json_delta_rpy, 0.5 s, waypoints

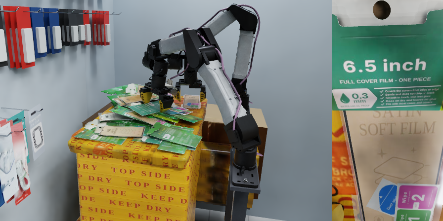R 224 -240 27, -2 0 -100, -100 -8 2, 85. L 352 -84 46, 14 7 -99, -83 55 -8, 89. Camera 76 1036 513, 18 -90 -39, -98 -20 0

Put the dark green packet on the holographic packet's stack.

{"right": {"position": {"x": 22.5, "y": 37.9, "z": 49.5}, "rotation": {"roll": 0.2, "pitch": -10.1, "yaw": 25.6}}, "left": {"position": {"x": -54.1, "y": 72.9, "z": 51.3}, "rotation": {"roll": -4.7, "pitch": -0.2, "yaw": 12.7}, "grip": 0.91}}
